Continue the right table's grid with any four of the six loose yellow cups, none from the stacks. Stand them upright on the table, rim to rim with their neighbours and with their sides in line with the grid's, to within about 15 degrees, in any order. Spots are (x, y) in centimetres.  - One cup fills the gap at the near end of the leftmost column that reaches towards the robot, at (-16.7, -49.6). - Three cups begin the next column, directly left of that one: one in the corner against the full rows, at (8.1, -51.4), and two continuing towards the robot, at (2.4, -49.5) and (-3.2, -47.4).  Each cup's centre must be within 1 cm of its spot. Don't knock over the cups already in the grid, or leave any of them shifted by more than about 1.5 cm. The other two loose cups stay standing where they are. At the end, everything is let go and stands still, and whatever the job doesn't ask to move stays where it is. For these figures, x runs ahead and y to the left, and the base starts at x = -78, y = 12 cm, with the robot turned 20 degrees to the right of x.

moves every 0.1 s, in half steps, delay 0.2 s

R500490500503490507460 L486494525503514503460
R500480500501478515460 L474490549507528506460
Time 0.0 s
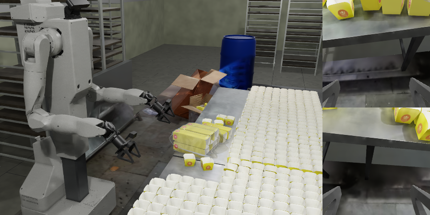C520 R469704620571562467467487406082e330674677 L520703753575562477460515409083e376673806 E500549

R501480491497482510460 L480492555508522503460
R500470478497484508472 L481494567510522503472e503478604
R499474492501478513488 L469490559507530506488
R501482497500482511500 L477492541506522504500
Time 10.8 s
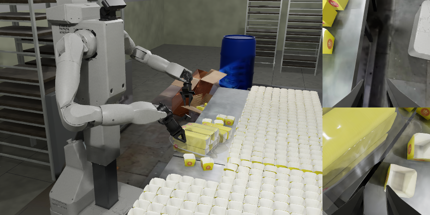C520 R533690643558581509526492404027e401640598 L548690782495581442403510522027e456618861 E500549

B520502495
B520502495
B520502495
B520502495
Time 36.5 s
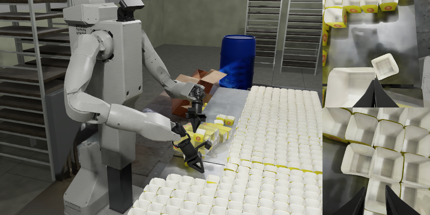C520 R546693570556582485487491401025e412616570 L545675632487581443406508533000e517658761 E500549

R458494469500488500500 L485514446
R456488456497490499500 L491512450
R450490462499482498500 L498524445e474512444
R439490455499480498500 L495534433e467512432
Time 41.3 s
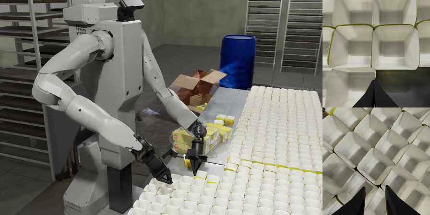C520 R510690546557581510529491405025e385597564 L542707583487581443406509534000e504654713 E500549

L504506500
hold
L499498498500500500527e515494505
L497498499500500500527e518494508
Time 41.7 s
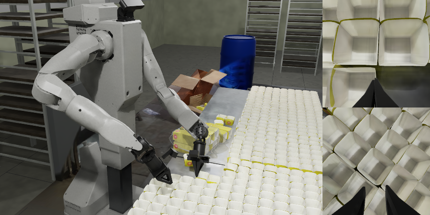C520 R510690546557581510529491405025e385597564 L543708584487582444406509534000e505654713 E500549

L500492504500502500520
L508488509
L506464515
L499440514
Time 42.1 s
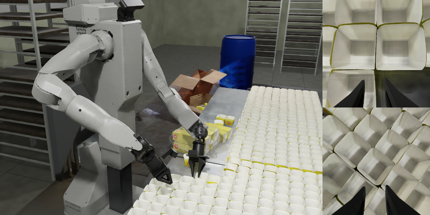C520 R510690546557581510529491405025e385597564 L543707584487581443407509534026e507653714 E500549

L508442537
L517462560500498500500
L526476575
L516496558
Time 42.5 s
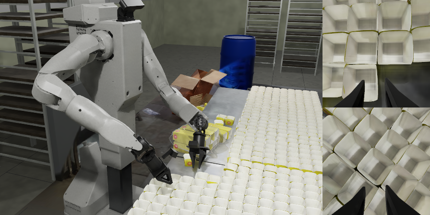C520 R510690546557581510529491405025e385597564 L545693589489580442407511534026e510654721 E500549

L510494557504496502500
L511482561
L511470570499498503500
L520486553
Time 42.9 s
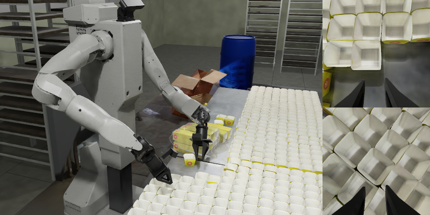C520 R510690546557581510529491405025e385597564 L547690599489581443406510533026e513656730 E500549

R506502529500504500500 L516490555
R512502556500506500500 L510482559502498503500
R515504580501504502500 L507474570501496502500
R506508554 L514486555e497510541
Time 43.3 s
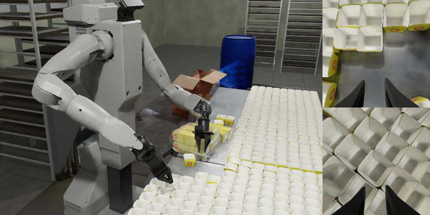C520 R512689552558581507527490404025e385597564 L551684610490581442405510531026e516657741 E500549

R508506553501504502500 L514492555e494510541
R512504560500506500500 L508490560
R512506576503506501500 L507488575502498503500
R509506559 L516494558
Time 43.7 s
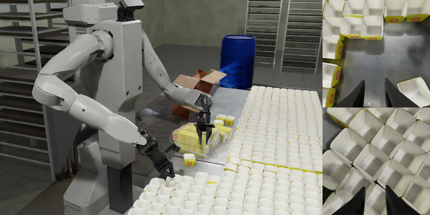C520 R514690560558581505523489403025e385598564 L553681619491581442405510530026e516658748 E500549

R509506555500502500500 L517498557
R512502560500506500500 L509496562
R512504576501506502500 L508496577501498502500e486508559
R510506561e505526509 L514504559e482510541
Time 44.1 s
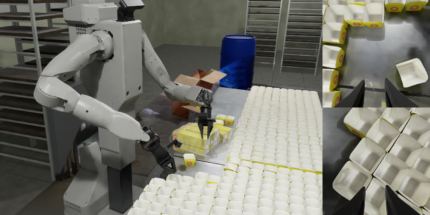C520 R516690571558581502519489402025e386601565 L556678630491581442404510528026e517658758 E500549

R512504560502500499500e506530510 L510510557
R509510562500504500500 L499512561502500503500
R503518580502506503500 L512508579
R505510564 L517508560
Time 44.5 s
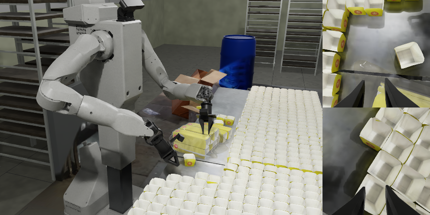C520 R519690584558581500516489402025e389606566 L560677643493581442404510525026e515659768 E500549

R511506563503502501500 L510508557e484504540
R510504561500506500500 L506506561499498503500e477506544
R515504573 L510510576
R509506562503500501500 L506516557
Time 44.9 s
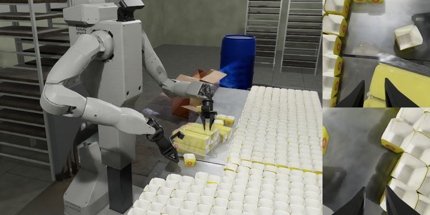C520 R521691594558581498513489401025e391610567 L564676653494581441403510524026e513658776 E500549

R510506561503502501500 L508510558
R510504561500506500500 L509504562501498502500
R513504578501506502500 L514502575e479496552
R509504559 L509510559e480498537
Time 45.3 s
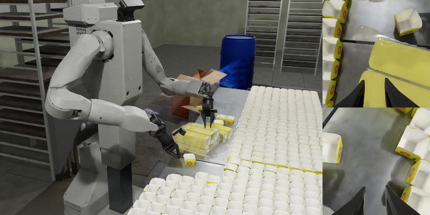C520 R523692607558582496509489401025e396615570 L567677666495581441403511522026e510658785 E500549

R511504566504500500500 L502512555502498503500
R512502565502504499500 L504512562
R513504574500506500500 L512508576501498502500
R507506556 L511508558
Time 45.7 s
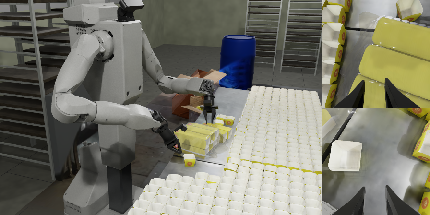C520 R525692618558582495506489401025e401622573 L570677678496581441403510520026e507657793 E500549

R512502567504502500500 L505508555
R512504565502506499500 L503506561500500504500
R514504575500506500500 L510506576502498503500
R508506560 L510508557
